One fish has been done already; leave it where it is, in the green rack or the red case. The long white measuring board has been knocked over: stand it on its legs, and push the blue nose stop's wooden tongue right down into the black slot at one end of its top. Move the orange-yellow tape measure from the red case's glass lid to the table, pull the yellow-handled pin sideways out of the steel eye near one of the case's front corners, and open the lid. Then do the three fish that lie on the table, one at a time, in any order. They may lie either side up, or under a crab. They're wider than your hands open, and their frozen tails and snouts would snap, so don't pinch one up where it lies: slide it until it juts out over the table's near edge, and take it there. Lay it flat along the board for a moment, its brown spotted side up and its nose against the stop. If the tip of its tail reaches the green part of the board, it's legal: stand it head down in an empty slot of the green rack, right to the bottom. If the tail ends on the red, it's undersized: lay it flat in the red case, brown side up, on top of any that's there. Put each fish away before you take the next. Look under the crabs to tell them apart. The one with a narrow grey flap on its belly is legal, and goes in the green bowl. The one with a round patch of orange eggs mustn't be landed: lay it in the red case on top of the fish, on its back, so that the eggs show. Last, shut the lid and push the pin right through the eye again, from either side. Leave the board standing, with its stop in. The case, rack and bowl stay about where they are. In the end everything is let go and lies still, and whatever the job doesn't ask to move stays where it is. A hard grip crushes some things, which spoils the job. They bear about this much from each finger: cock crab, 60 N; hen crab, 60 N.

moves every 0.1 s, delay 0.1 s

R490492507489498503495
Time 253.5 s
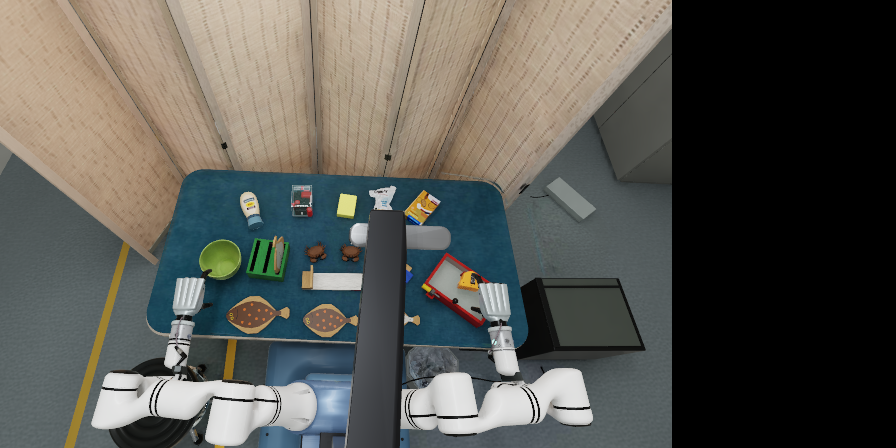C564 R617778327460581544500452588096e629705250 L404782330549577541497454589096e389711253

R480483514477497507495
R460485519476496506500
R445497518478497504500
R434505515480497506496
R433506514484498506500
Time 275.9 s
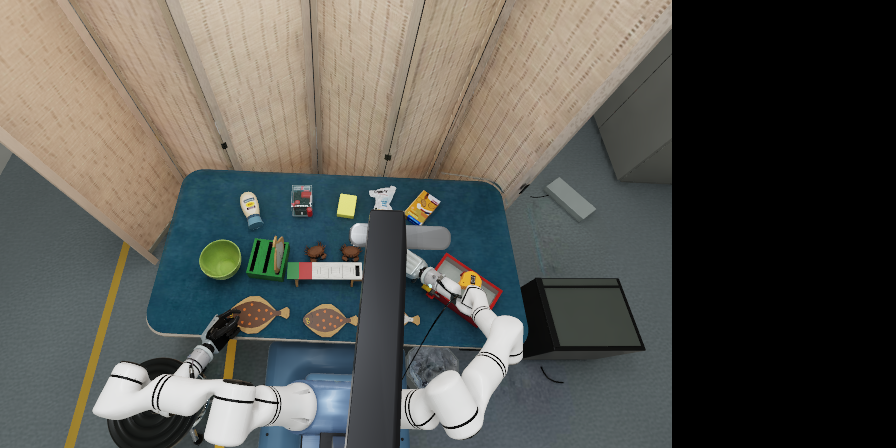C564 R569818358488598487425500566090e612730281 L428789311559450563490573567021e390713257

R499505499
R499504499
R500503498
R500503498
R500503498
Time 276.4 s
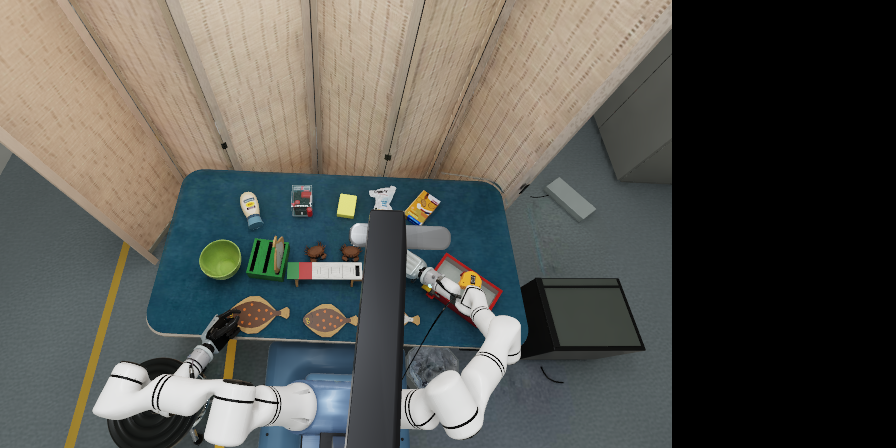C564 R569819358487598487425499566090e611730281 L428789311559450563490573567021e390713257

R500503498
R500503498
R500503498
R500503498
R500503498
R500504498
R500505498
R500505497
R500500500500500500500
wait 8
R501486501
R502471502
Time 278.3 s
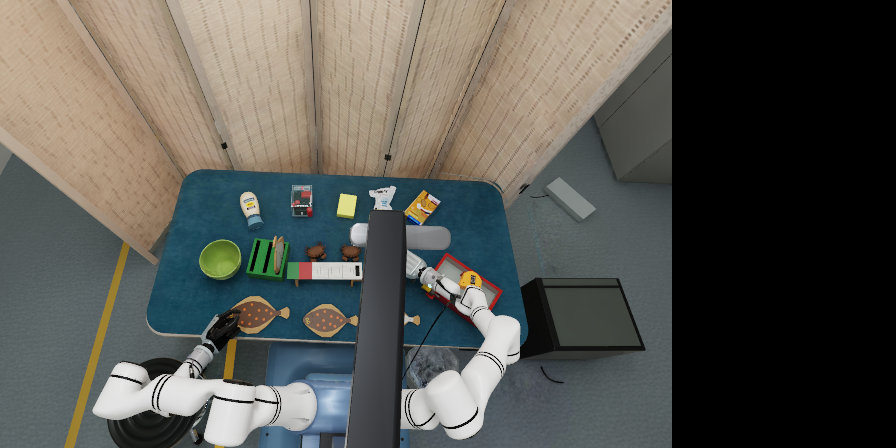C564 R568818358487598487425499566090e612729280 L428789311559450563490573567021e390713257

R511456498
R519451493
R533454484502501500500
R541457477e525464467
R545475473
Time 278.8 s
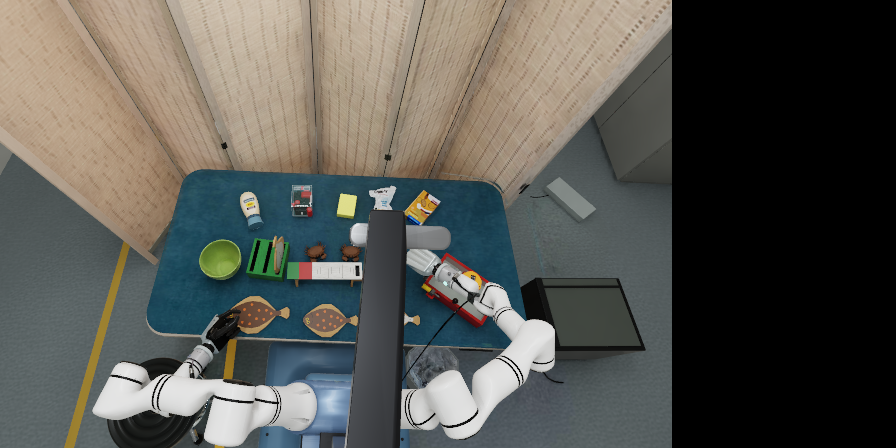C564 R578798353487598488425498566090e622713274 L428789311559450563490573567021e390713257

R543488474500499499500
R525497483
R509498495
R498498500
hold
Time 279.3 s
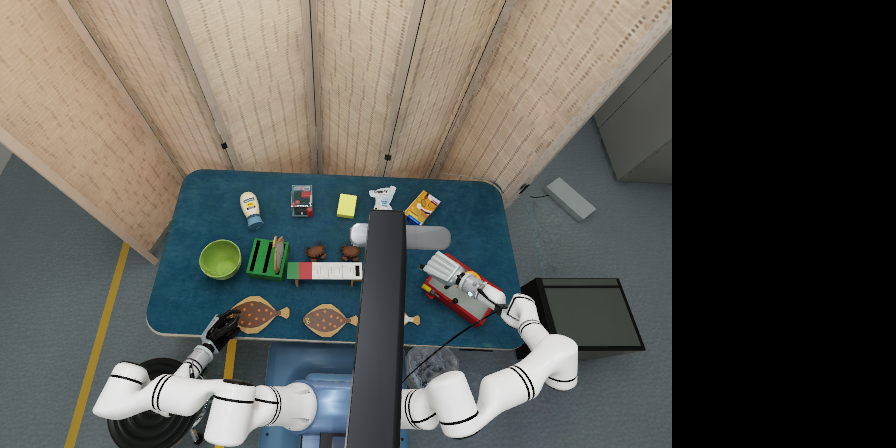C564 R591793344488598487425499566090e626708265 L428789311559450563490573567021e390713257

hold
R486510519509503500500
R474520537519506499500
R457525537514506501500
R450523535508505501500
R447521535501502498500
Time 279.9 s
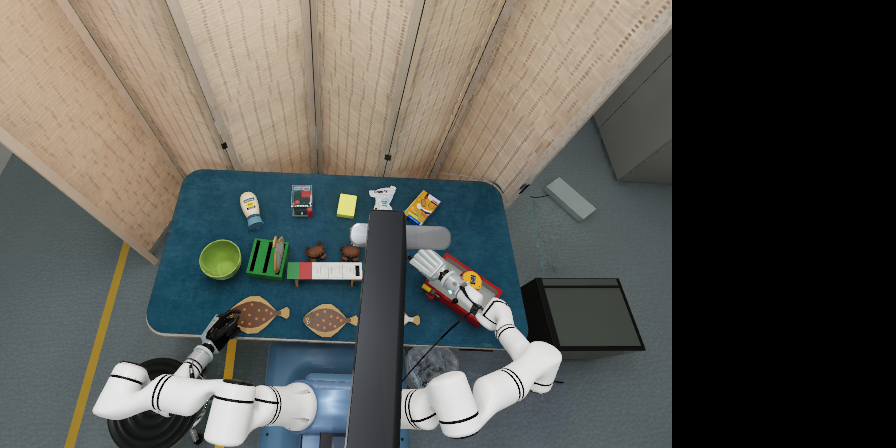C564 R580800358492599508428488569090e623724266 L428789311559450563490573567021e390713257

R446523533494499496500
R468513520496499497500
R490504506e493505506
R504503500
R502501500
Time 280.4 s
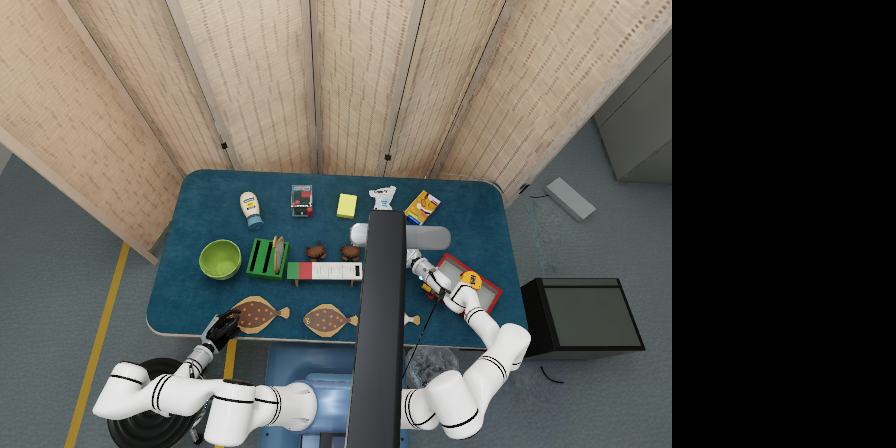C564 R564806369495600505428493569090e613732277 L428789311559450563490573567021e390713257

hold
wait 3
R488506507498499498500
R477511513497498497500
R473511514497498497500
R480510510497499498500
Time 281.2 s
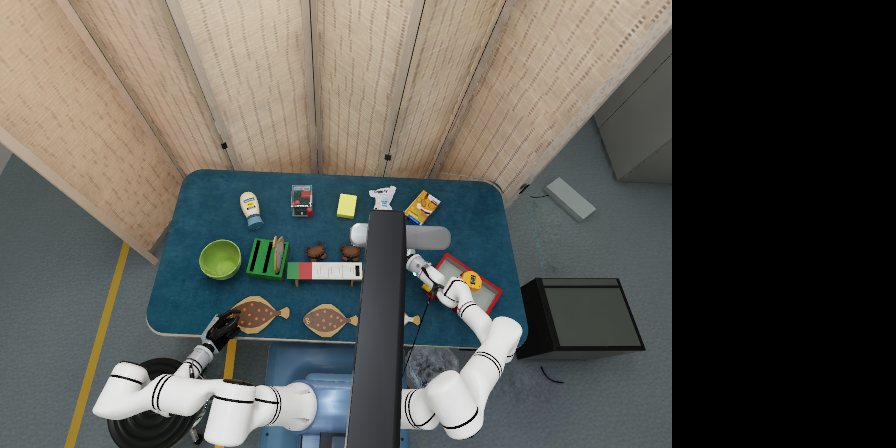C564 R557810373498600502427498568090e608733282 L428789311559450563490573567021e390713257

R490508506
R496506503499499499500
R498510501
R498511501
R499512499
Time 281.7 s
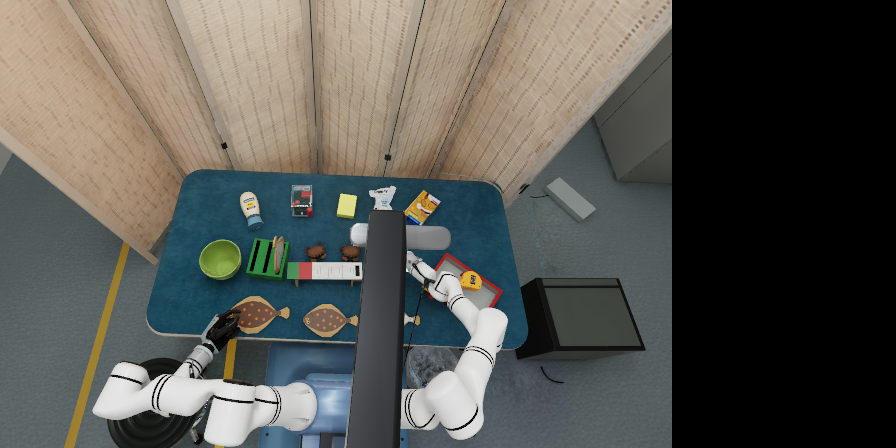C564 R555814375499600500427500568090e603734287 L428789311559450563490573567021e390713257

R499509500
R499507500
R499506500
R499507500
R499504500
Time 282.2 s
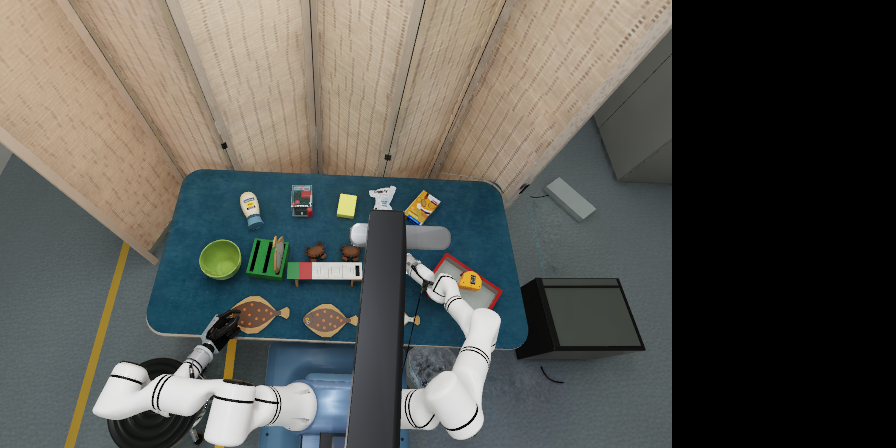C564 R555818375499600499427500568090e600737287 L428789311559450563490573567021e390713257

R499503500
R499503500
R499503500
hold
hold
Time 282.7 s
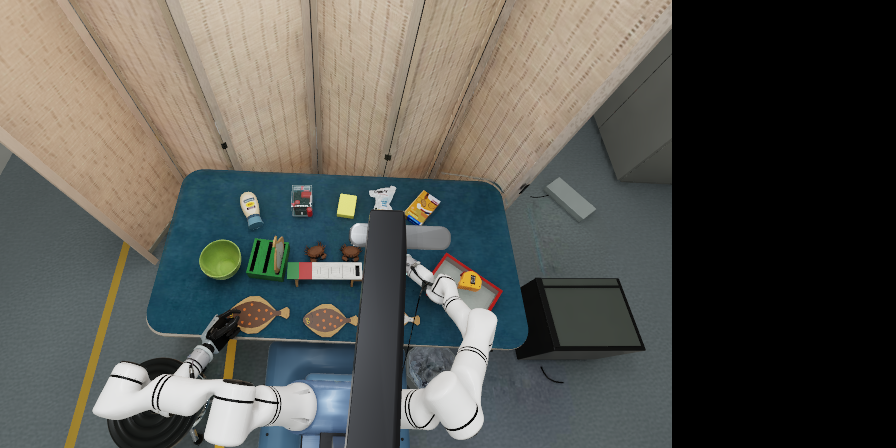C564 R555820375500600500427500568090e599738287 L428789311559450563490573567021e390713257

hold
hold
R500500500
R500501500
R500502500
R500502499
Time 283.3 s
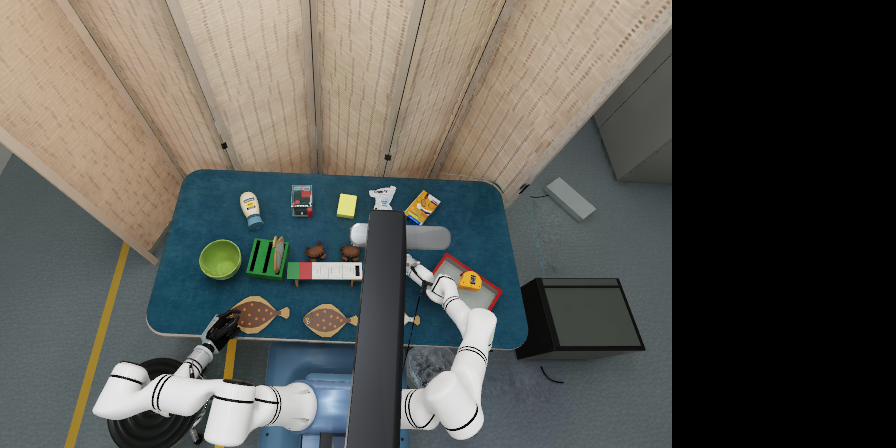C564 R555820375500600500426500568090e598738287 L428789311559450563490573567021e390713257

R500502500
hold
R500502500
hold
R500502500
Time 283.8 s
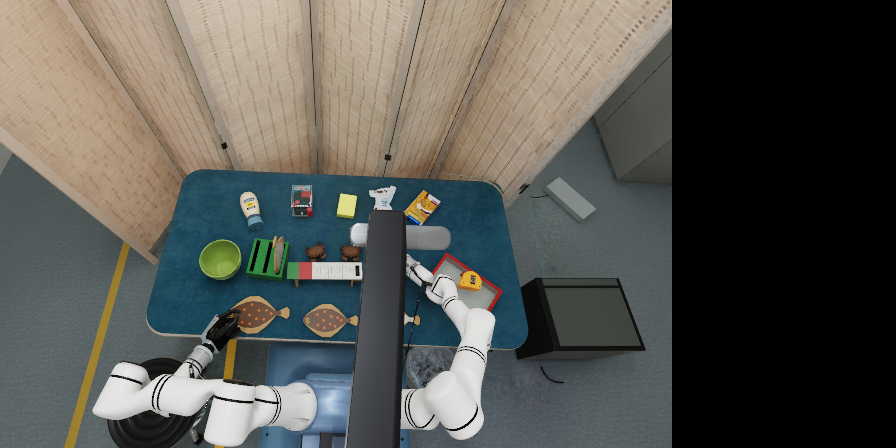C564 R555821375500600500426500568090e598738287 L428789311559450563490573567021e390713257

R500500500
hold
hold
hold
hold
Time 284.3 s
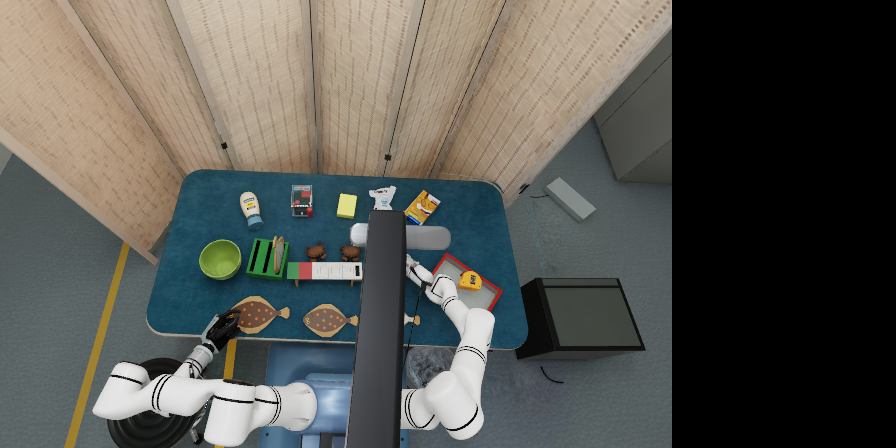C564 R554821375499600500426500567090e598738288 L428789311559450563490573567021e390713257

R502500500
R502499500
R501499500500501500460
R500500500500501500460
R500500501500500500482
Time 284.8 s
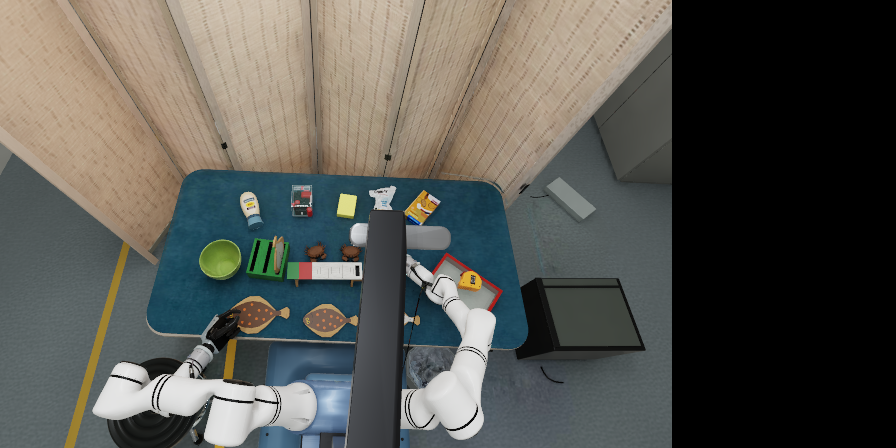C564 R555821375500600500427500568075e598738287 L428789311559450563490573567021e390713257

R500500501500500500482
R499499500500500500482
hold
hold
hold
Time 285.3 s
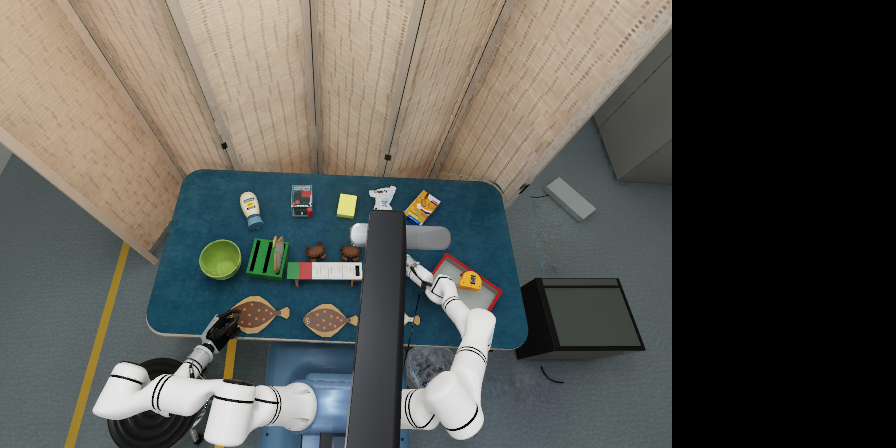C564 R554821375500600500426500568075e599738287 L428789311559450563490573567021e390713257

hold
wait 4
R500487500
R500473500
R498467487498504511490
R497469473495508522490
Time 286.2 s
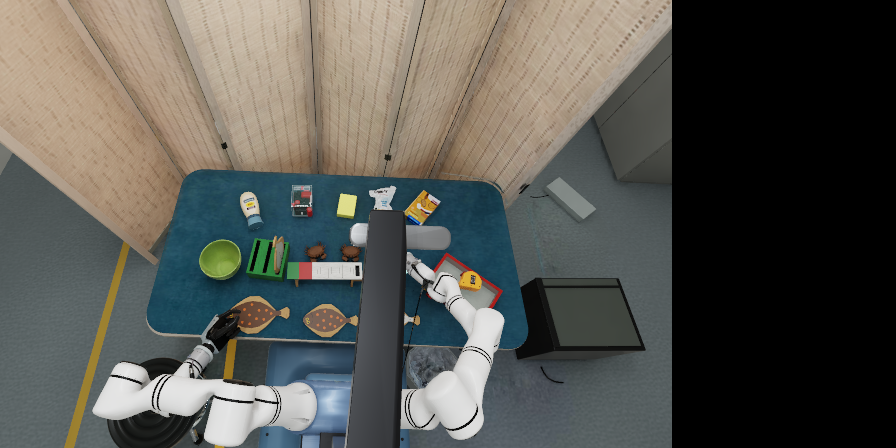C564 R554814374497600499427498569075e603735286 L428789311559450563490573567021e390713257

R493472466494507531490
R486471467495504536490
R481472469494502537490
R479475472491500536490e499515484
R477478476487502534490
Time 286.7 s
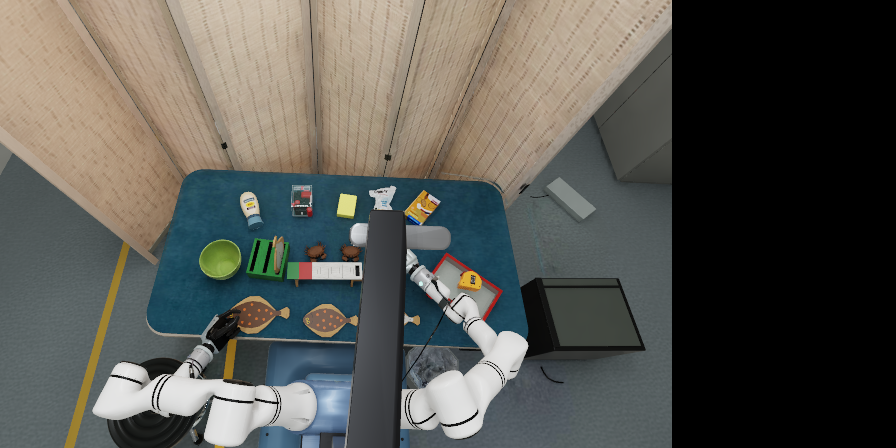C564 R546797357435575489447466578075e612738271 L428789311559450563490573567021e390713257

R477480480484504531490
R476483484480508529490
R475486487477510526490
R475492493475513525490
R476495498474516523490
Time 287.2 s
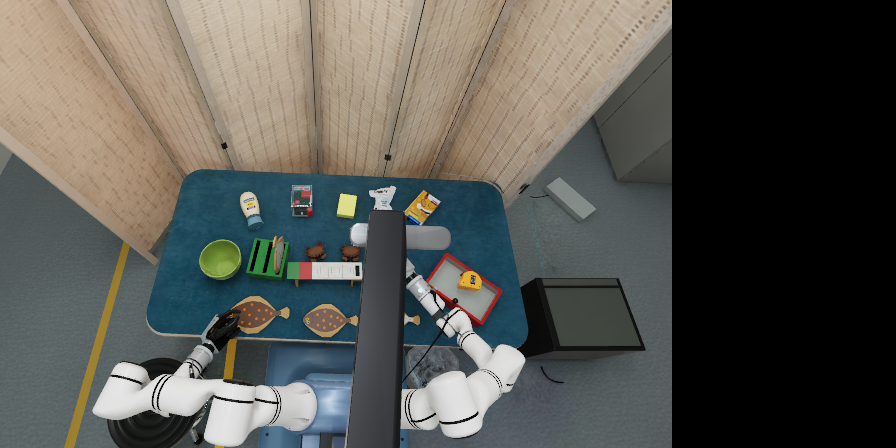C564 R535789351405527485479477595075e609746264 L428789311559450563490573567021e390713257

R478505508477515521490
R479512517481514520490
R487511512489508511490
R493504503496502504490
R499499501
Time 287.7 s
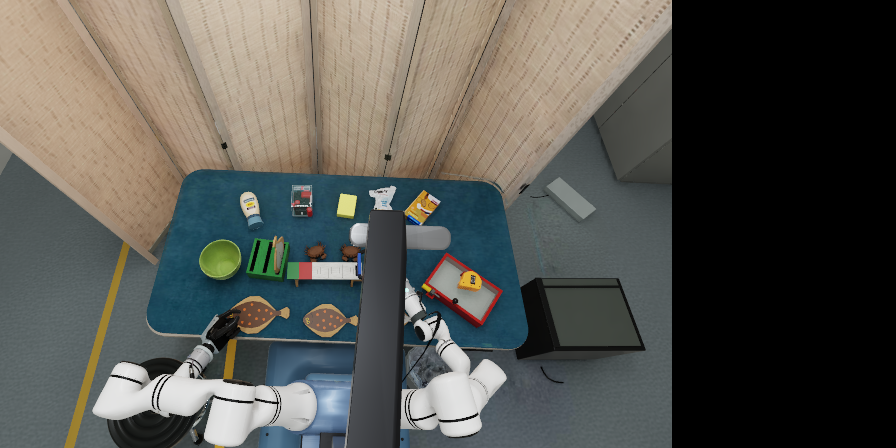C564 R528793355400501500500500600075e601755258 L428789311559450563490573567021e390713257

hold
hold
R500501500
R500503500
R500505499
R500505499
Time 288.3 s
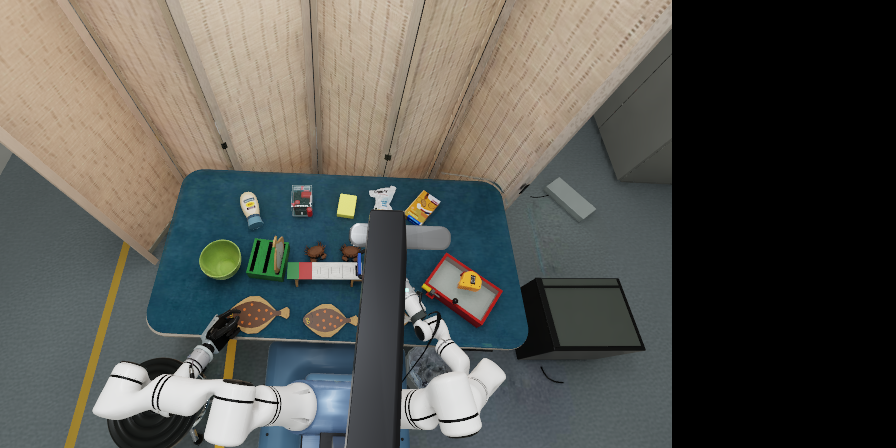C564 R528794355400500500500501600075e600755259 L428789311559450563490573567021e390713257

R499506499
R499507499
R499505499
R499505500e500497508
R499506500e500497509
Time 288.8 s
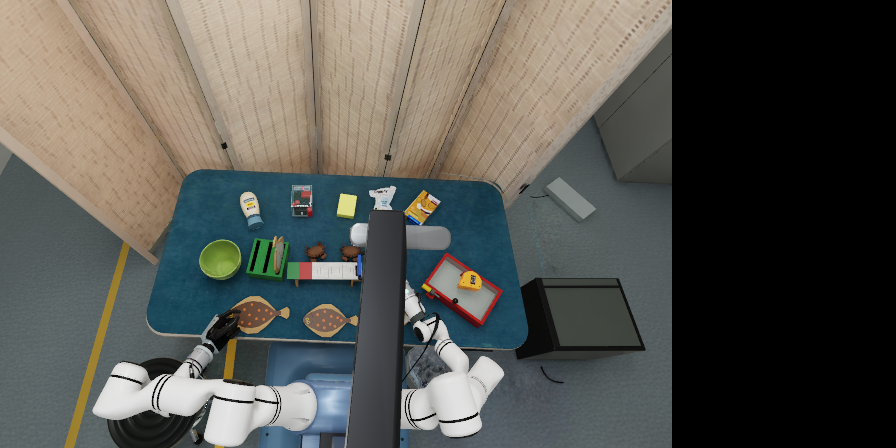C564 R528796355400500500500501600075e600755260 L428789311559450563490573567021e390713257

R500505500
R500505500
R501507500
R500505499
R499505499
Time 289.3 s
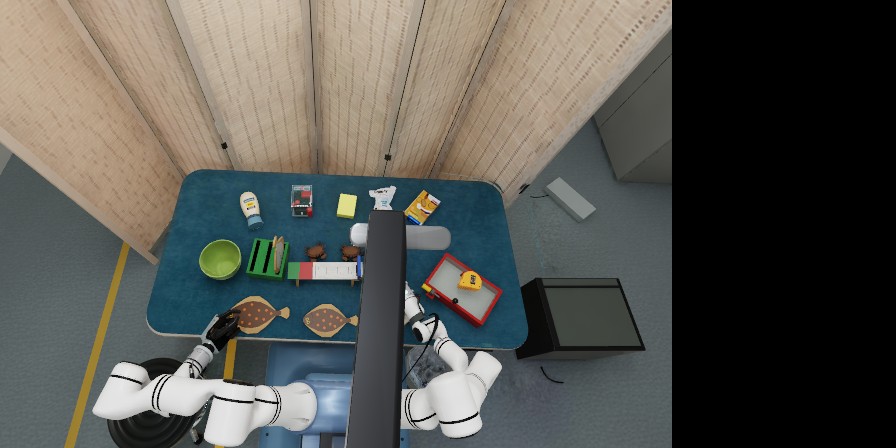C564 R528799355400500500500501600075e600754262 L428789311559450563490573567022e390713257

R499506500
R499505500
R499502499
hold
hold
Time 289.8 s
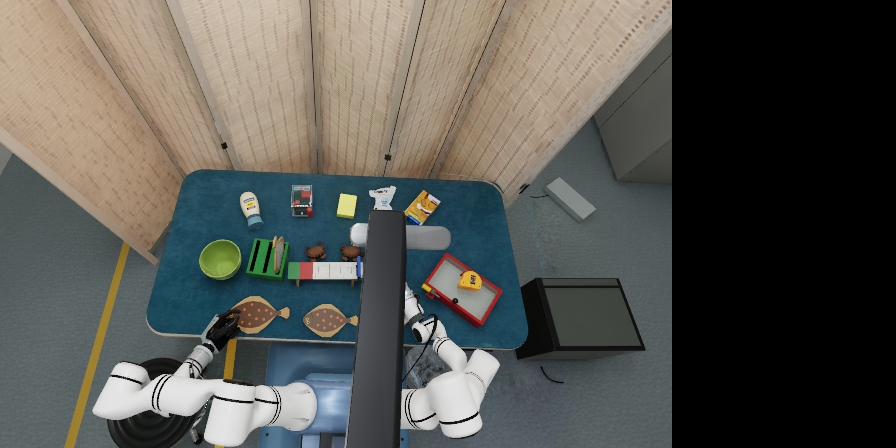C564 R528801355400500500500501600075e599754263 L428789311559450563490573567022e390713257

hold
hold
R499500500501499500524
R499500500501499500524
R500500500500500499511
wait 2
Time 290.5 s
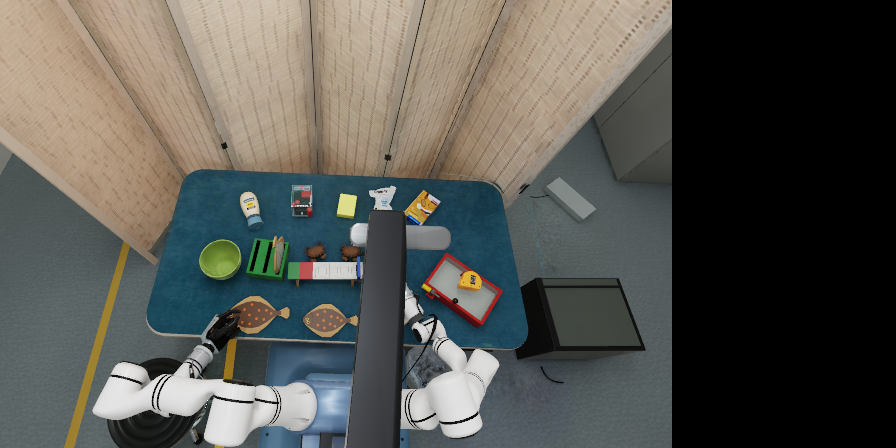C564 R528801355400501500500500600086e599754263 L428789311559450563490573567022e390713257

hold
hold
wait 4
R511490500
R521479501
R535477501503502498500
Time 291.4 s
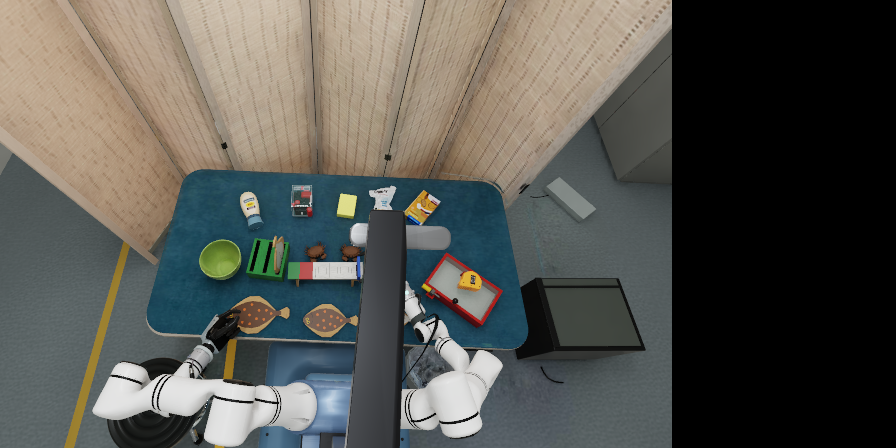C564 R532797355400500500500500600086e602753261 L428789311559450563490573567022e390713257

R542479499506503494500
R553482497512507491500
R559482496518510490500
R563486495520512489500
R564488494521513489500
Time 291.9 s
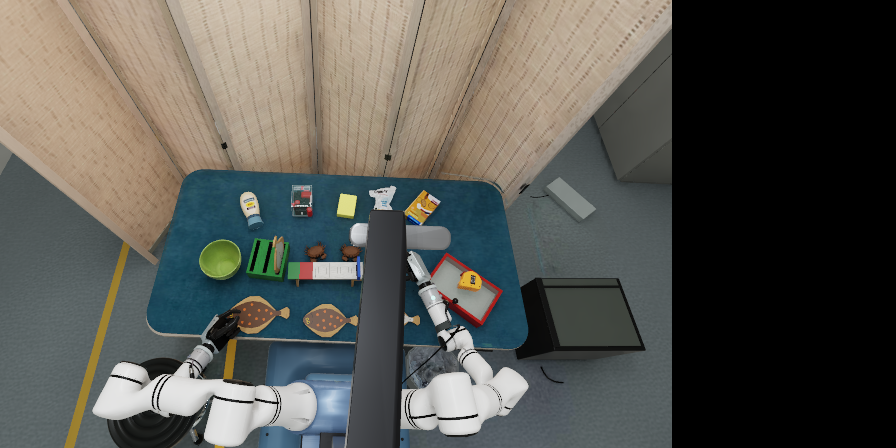C564 R558788353402515515511476596086e610748250 L428789311559450563490573567022e390713257

R565493493518515489505e492509472
R564496493514515489505e490510475
R564499493504515489500
R564500493497514489500
R564502493487511489500
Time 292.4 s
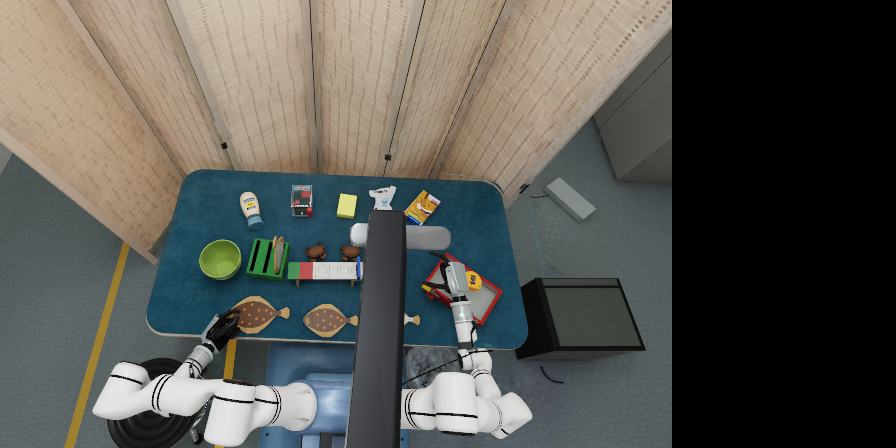C564 R591786349414531541526457586089e611747238 L428789311559450563490573567022e390713257

R564505493479510488500
R564507493472508487500
R562510493468506487500
R557512495474504488500
R551514498480503489500
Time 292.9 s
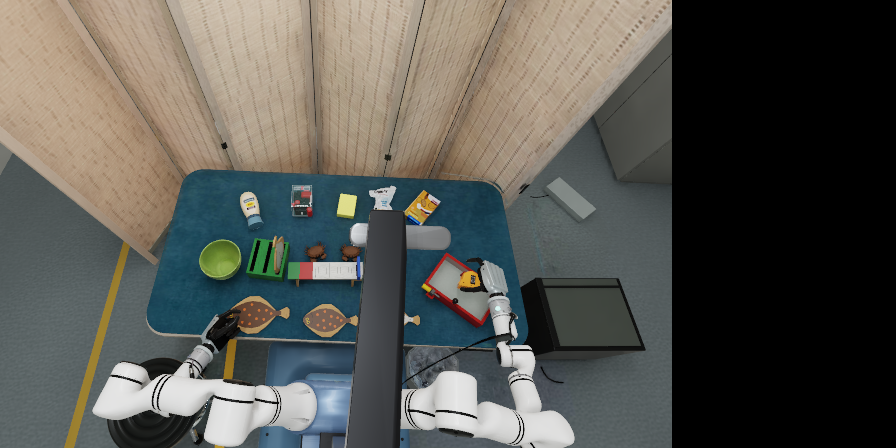C564 R623790345429564530533493594089e622731232 L428789311559450563490573567022e390713257

R530510499489502493500
R511503499497501497500
hold
hold
hold
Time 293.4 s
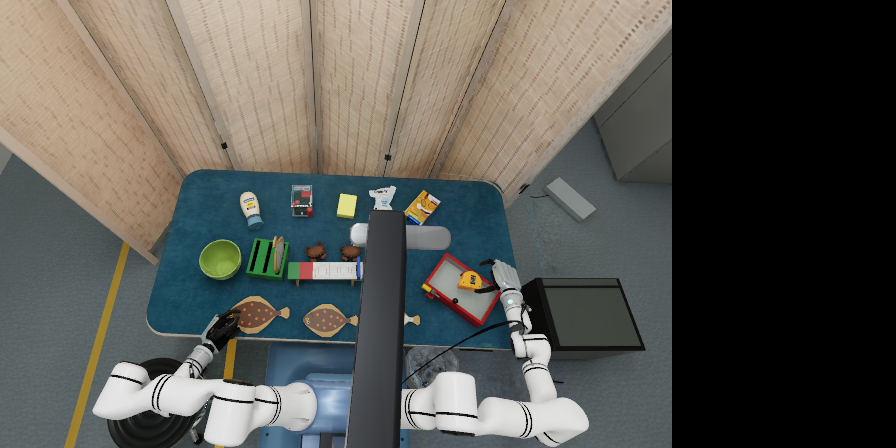C564 R630793344433570525534500594089e626725237 L428789311559450563490573567022e390713257

hold
R498507501
R495514502
R496510501
R496509501
R496510502
R495510502
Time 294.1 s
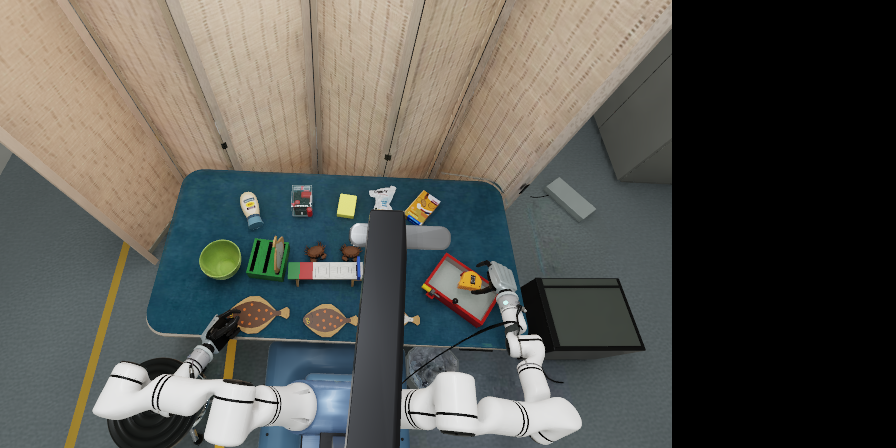C564 R628799345434571524534500594089e624728238 L428789311559450563490573567022e390713257

R497505502
R498504502
R498505502
R497507501
R497507501
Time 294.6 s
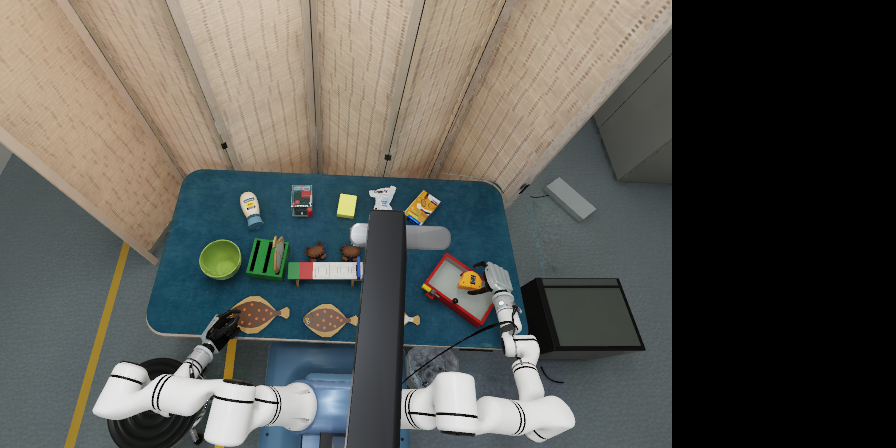C564 R627801345434571524535500594089e623731238 L428789311559450563490573567022e390713257

R497507501
R498504501500501500460
R499501501500501500460
R499500501500500501468
R499500500500500500477
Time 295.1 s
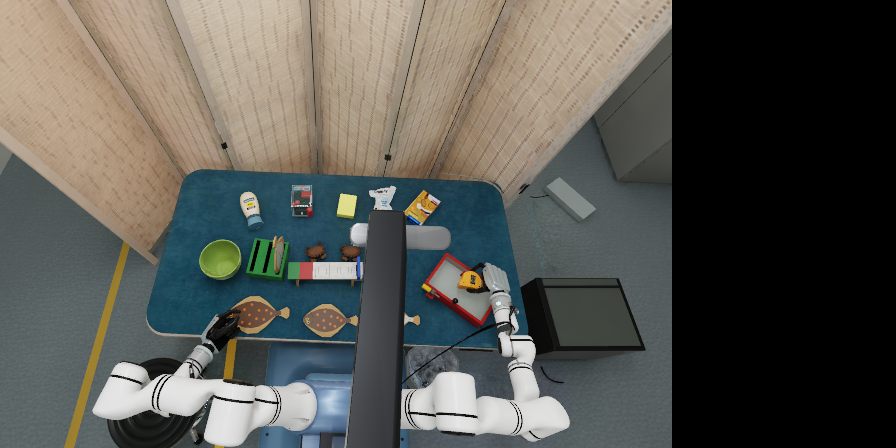C564 R627803346434570525535500594065e621734238 L428789311559450563490573567022e390713257

R500500500500500500477
R500500500500500501477
hold
hold
hold
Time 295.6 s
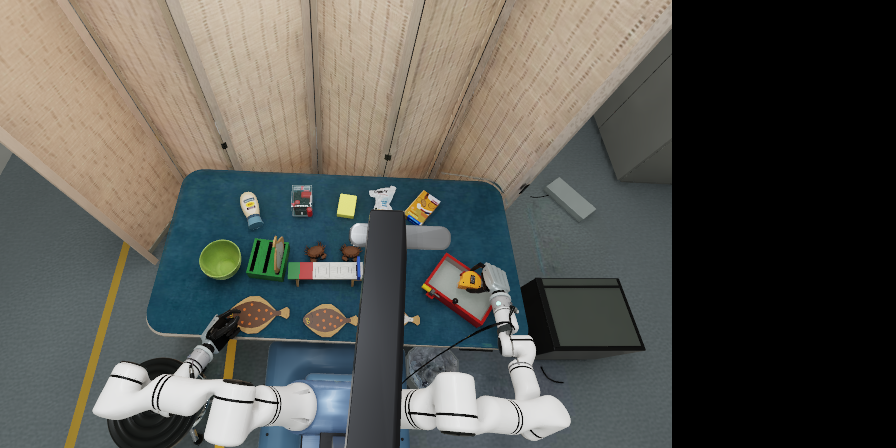C564 R627803346433570525535500594065e621734238 L428789311559450563490573567022e390713257

hold
R499486500
R499473501
R482468511500504499490
R464472517498508499490
R444476519496514503490
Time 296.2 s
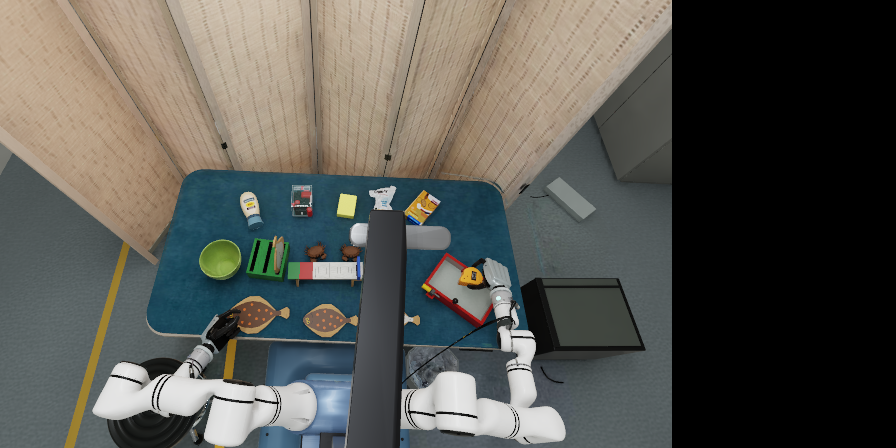C564 R620794349436573526540502592065e614741240 L428789311559450563490573567022e390713257

R439480518494516501490e449546540
R434483517495515500490e460526548
R435487515495512498490
R433493515497506499490
R432498517e479497541
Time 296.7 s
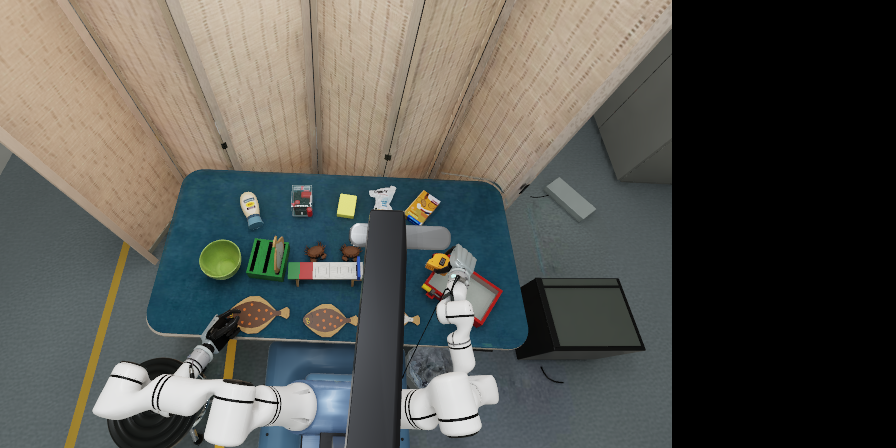C564 R593787357444575534561510579065e595759256 L428789311559450563490573567022e390713257

R443513522504490501490e504492519
R457524526507480498490
R489537527508481499490
R511544528508483500490e528487495
R531543521504490499490e525485503
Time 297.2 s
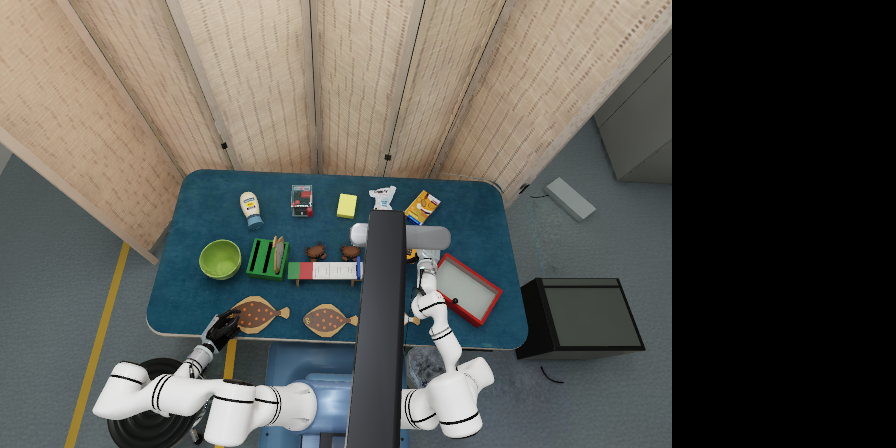C564 R574801372433569528541502591065e594757263 L428789311559450563490573567022e390713257

R536538516501493497490
R520528510501497499490
R505524504
R495516501
R495509500e498500503
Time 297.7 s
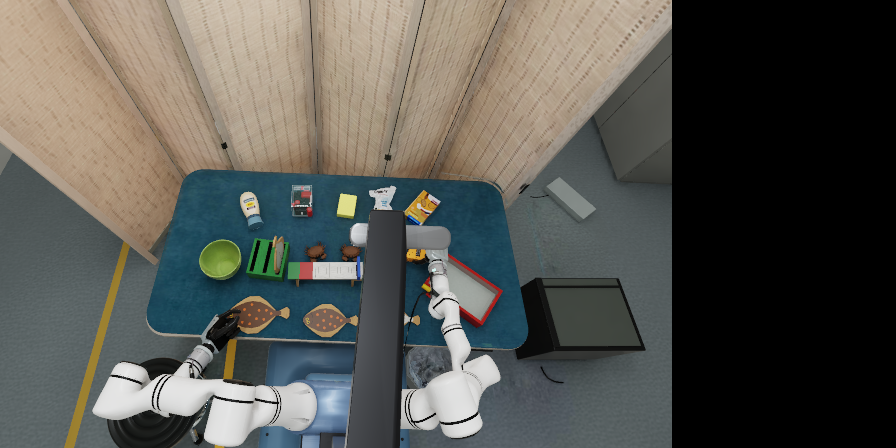C564 R584815376434571525536500593065e596756264 L428789311559450563490573567022e390713257

R498502501500500500538e503497504
R500501501500499498538
R501500500500500500520
R500500500500500500505
hold
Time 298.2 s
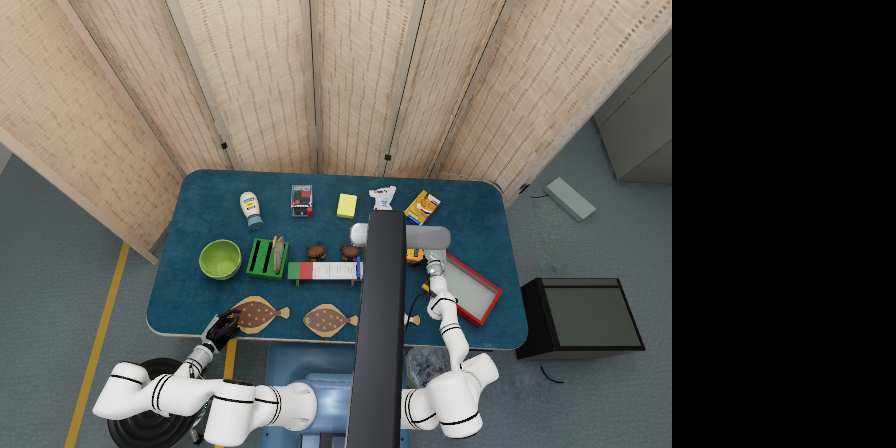C564 R583816376434571525536500593089e596755265 L428789311559450563490573567022e390713257

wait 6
R505486498
R510472495
R509468485487505494500
R504470476474509488500
R494473473469509485482e503443566
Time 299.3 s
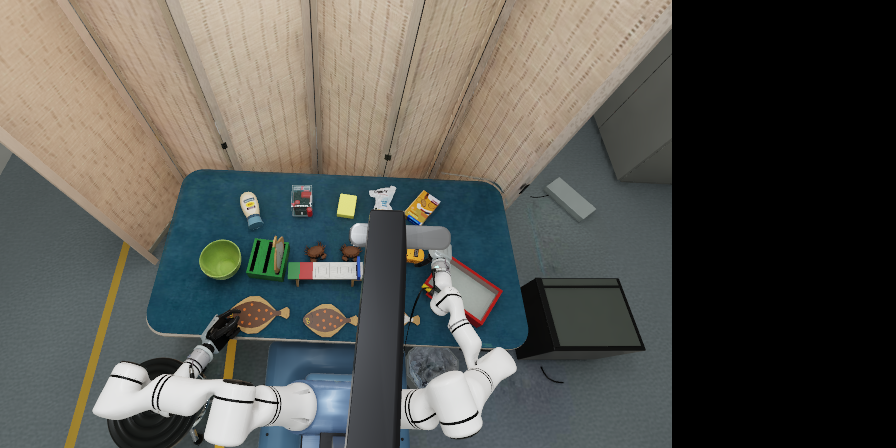C564 R585806370440579514542515590090e604746271 L428789311559450563490573567022e390713257

R494477475468510484482e477449569
R494481463485510485461
R493482452504510487469
R499496451520505493484
R503502463532501500495
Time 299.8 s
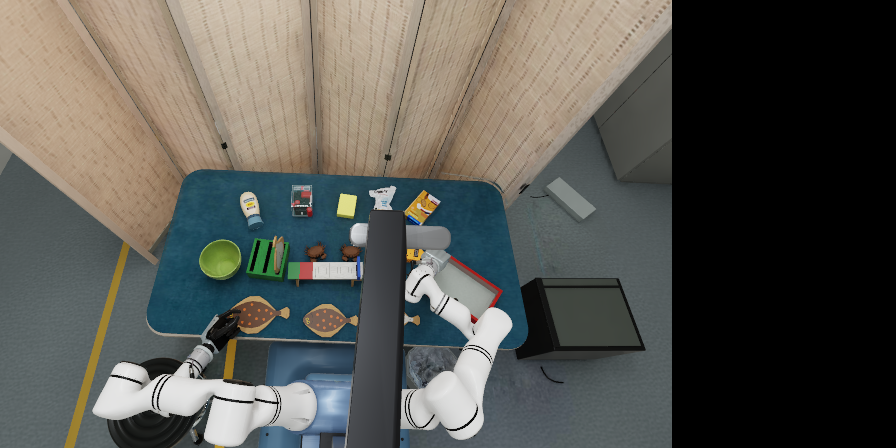C564 R581797354459590510560518578043e603734285 L428789311559450563490573567022e390713257

R510509465528499502500
R512511469523499502500
R515511476516500501500
R517513479509500499500
R511508489504500499500
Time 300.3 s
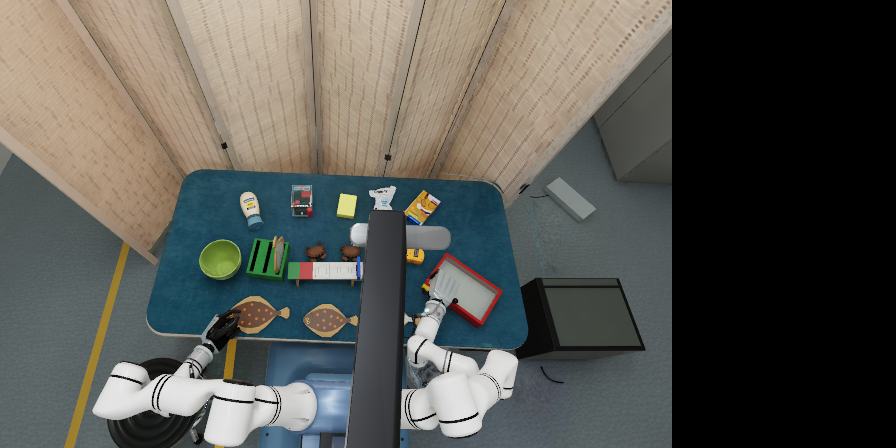C564 R587799340457576549562484577039e610746261 L428789311559450563490573567022e390713257

R504505495
R500500500
hold
hold
R499507502
R498512503
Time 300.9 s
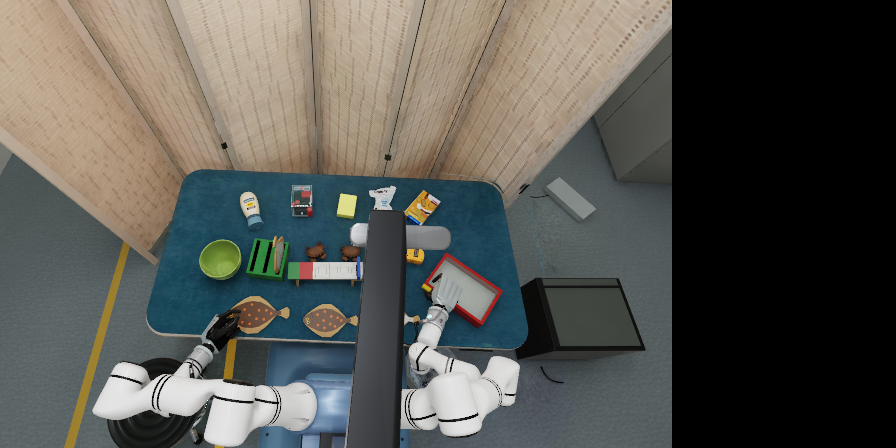C564 R589801338458575551562482577039e610747258 L428789311559450563490573567022e390713257

R496513503
R497508502
R497506502
R498507503
R497508503
